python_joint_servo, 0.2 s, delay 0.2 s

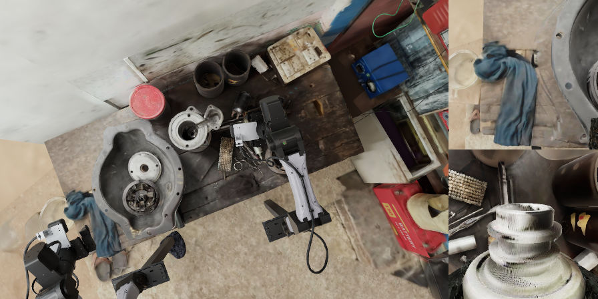R joints -2 102 114 -81 -18 -80, 389 -267 275, 35 30 -89, 93 -19 30, 59. L joints 11 75 101 -86 3 10, 263 353 331, 49 5 -87, 1 -100 -5, 93. Camera 292 -147 1404, 5 -1 -100, -35 -94 0
right.servo_j([-0.029, 1.782, 1.990, -1.412, -0.307, -1.402])
right.gripper.move(0.059)
left.servo_j([0.188, 1.306, 1.756, -1.501, 0.046, 0.170])
left.gripper.move(0.093)

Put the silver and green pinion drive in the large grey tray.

right.servo_j([0.161, 1.495, 1.705, -1.192, -0.270, -0.935])
right.gripper.move(0.018)
left.servo_j([0.190, 1.320, 1.738, -1.491, 0.091, 0.176])
